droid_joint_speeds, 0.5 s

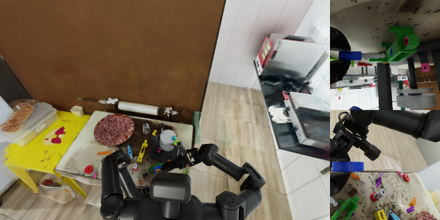R joints -50 -51 60 -117 -76 46 31, 308 39 168, -21 88 -43, 85 -5 -52, 18. L joints 99 158 23 -135 -141 -64 -91, 273 54 45, 70 -67 -26, 13 -25 96, 16. Camera -121 26 1207, 68 1 -73, 4 -100 2

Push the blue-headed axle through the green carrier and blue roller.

[-0.38, 0.21, 0.15, -0.04, 0.34, 0.32, 0.16, 1.00, 0.06, -0.09, 0.03, 0.01, -0.21, -0.06, 0.12, 1.00]
